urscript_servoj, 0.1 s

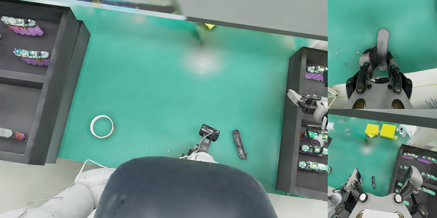R joints -66 16 63 -124 13 13 18, 458 -345 368, 77 22 -59, 25 -97 -4, 121. L joints 63 -98 -18 -75 70 55 -68, 258 -117 17, 25 -7 -96, -26 -97 1, 25. Camera 183 18 1068, 22 3 -98, 16 -99 0
servoj([-1.1546, 0.2868, 1.1054, -2.1714, 0.2232, 0.2190, 0.3136]) # right
rq_move(0) # right
servoj([1.1025, -1.7044, -0.3213, -1.3148, 1.2176, 0.9529, -1.1888]) # left
rq_move(202) # left

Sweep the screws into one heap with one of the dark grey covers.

servoj([1.1497, -1.6302, -0.3997, -1.4012, 1.2893, 0.9483, -1.2399]) # left
rq_move(255) # left
